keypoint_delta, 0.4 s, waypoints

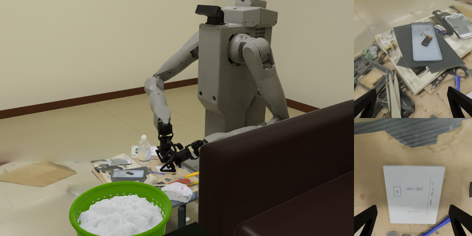R -65 934 1813, 0 100 0, 40 0 -91, 90. L -73 860 1647, -88 48 3, 3 0 100, 89. Camera 967, 0 34 94, 100 0 0

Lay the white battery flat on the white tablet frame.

R501506497498499505502500496 L499499500499497504499498495
